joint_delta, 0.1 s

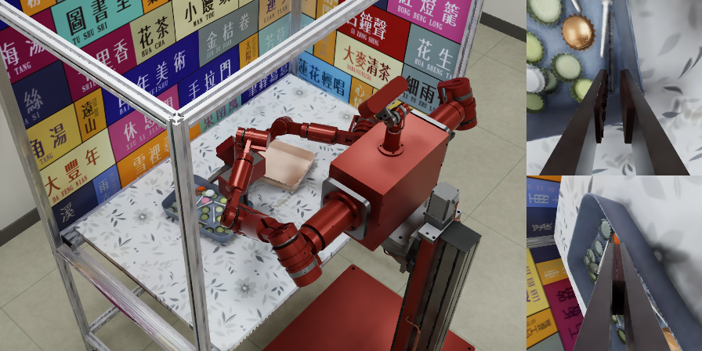R joints 155 -114 -97 -20 28 47 48, 587 112 55, 45 62 -64, -38 -52 -76, 0. L joints -137 -105 147 -70 -33 107 -57, 442 110 43, 0 -1 -100, -9 -100 1, 10. Camera -656 1207 1759, 47 -51 -71, -74 -68 0

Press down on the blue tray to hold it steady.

R492502501506507485489500 L509501507511505485501499
